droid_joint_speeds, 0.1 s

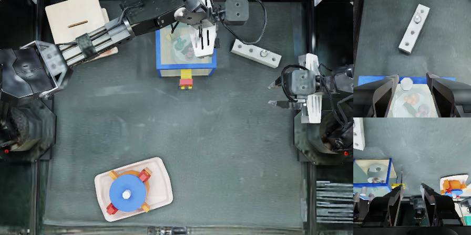R joints -49 -44 52 35 59 -61, 91 -243 195, -2 62 -78, -100 -2 1, 29. L joints 28 38 -37 -14 62 27, 247 -107 162, 1 -52 -86, -100 -5 2, 39. Camera 0 -2 870, 5 0 -100, 1 -100 0

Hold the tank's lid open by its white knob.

[0.00, 0.00, 0.00, 0.00, 0.00, 0.00, 0.52, 0.02, 0.02, -0.01, -0.01, 0.00, 0.01, 0.31]
